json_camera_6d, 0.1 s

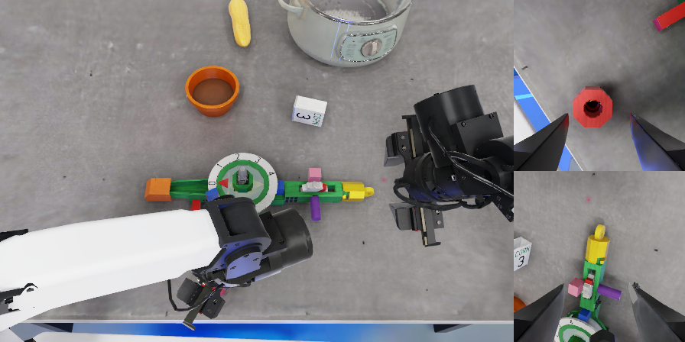R 194 20 616, -14 11 98, 10 99 -10, 52. L -61 149 632, -20 30 93, 49 -79 36, 50. Camera 706, 2 -46 -89
{"right": {"position": [0.194, 0.020, 0.616], "rotation": [0.985, -0.082, 0.150, 0.098, 0.990, -0.098], "gripper": 0.052}, "left": {"position": [-0.061, 0.149, 0.632], "rotation": [-0.846, -0.533, -0.006, 0.494, -0.790, 0.364], "gripper": 0.050}}

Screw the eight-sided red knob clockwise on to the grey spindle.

{"right": {"position": [0.199, 0.011, 0.614], "rotation": [0.982, -0.088, 0.167, 0.100, 0.993, -0.069], "gripper": 0.053}, "left": {"position": [-0.058, 0.155, 0.632], "rotation": [-0.832, -0.555, -0.006, 0.509, -0.766, 0.392], "gripper": 0.052}}
